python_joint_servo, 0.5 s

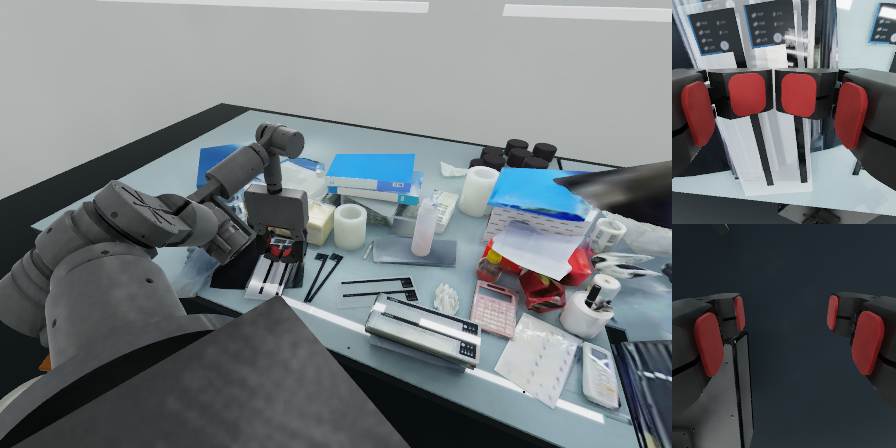R joints 92 -73 59 110 10 -94 -146, 368 -414 -127, 17 0 -99, 1 -100 0, 106. L joints -119 -48 90 -69 -37 102 -23, 466 751 3, 1 0 -100, 56 -83 0, 0. Torso joints 577. Base. Head 50 39. Camera 116 47 768, 50 61 -62, 78 -63 0
right.servo_j([1.597, -1.275, 1.022, 1.928, 0.177, -1.640, -2.548])
right.gripper.move(0.106)
left.servo_j([-2.072, -0.845, 1.573, -1.210, -0.639, 1.787, -0.402])
left.gripper.move(0.000)
torso.move(0.577)
base.move(0.000, 0.000, 0.000)
head.move(0.881, 0.674)

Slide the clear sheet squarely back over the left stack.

left.servo_j([-2.110, -0.845, 1.599, -1.153, -0.638, 1.764, -0.385])
head.move(0.880, 0.674)
